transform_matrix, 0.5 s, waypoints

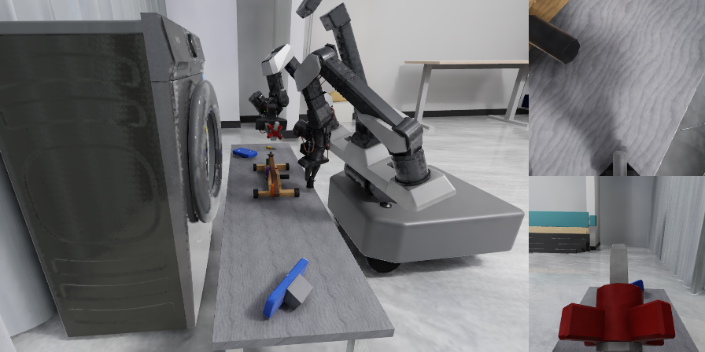R 285 4 516, 3 97 -25, 100 -3 4, 19. L 150 42 350, 10 -20 -97, -89 -45 0, 17. Camera 451 1023 770, -12 -92 -37, -99 13 -1
right matrix: -0.031 0.999 0.034 0.285 0.255 -0.025 0.967 0.004 0.967 0.039 -0.253 0.516; gripper: 0.019
left matrix: 0.438 -0.894 0.097 0.150 -0.871 -0.449 -0.202 0.042 0.224 0.004 -0.975 0.350; gripper: 0.017

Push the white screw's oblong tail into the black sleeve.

right matrix: -0.050 0.997 -0.062 0.234 0.468 0.078 0.880 -0.092 0.882 0.015 -0.471 0.476; gripper: 0.000
left matrix: -0.139 -0.990 -0.033 0.169 -0.885 0.139 -0.443 0.021 0.443 -0.033 -0.896 0.413; gripper: 0.000
